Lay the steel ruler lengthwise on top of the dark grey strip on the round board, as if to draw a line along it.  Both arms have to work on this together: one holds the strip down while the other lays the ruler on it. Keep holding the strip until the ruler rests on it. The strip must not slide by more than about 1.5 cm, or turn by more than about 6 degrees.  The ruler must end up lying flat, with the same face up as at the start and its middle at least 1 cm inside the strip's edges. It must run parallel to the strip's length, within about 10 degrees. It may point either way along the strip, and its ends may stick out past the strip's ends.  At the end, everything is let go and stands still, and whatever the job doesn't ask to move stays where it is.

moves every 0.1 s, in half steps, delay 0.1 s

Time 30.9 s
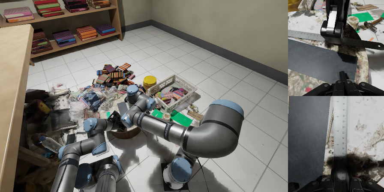C548 R482710376500600500588500547026 L464708360549577541564501423000

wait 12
R500496500
R500492500
R497486501
R494478501
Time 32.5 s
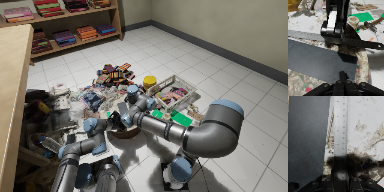C548 R482710376500600500588500547026 L464708360549577541564501423000

R482478505500502500490
R474480507500506500490
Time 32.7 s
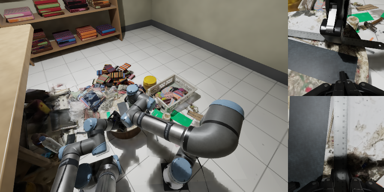C548 R481709376500600500588500547026 L464708360549577541564501423000

R466486509500508500490
R461492509500510500490
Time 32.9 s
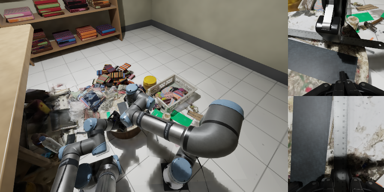C548 R480708376500600500589500547026 L464708360549577541564501423000

R459494509500510500490
R459496509500510500490
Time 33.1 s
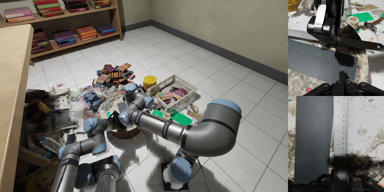C548 R478707377500600500589500545026 L464708360549577541564501423000

R458498511500510500490
R458498511500510500490
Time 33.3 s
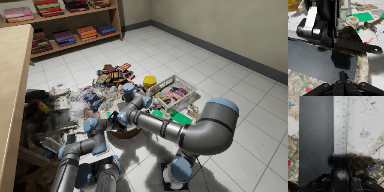C548 R476707377500600500590500543026 L464708360549577541564501423000

R458500511500510500490 L499504497
R458500511500512500490 L499504497
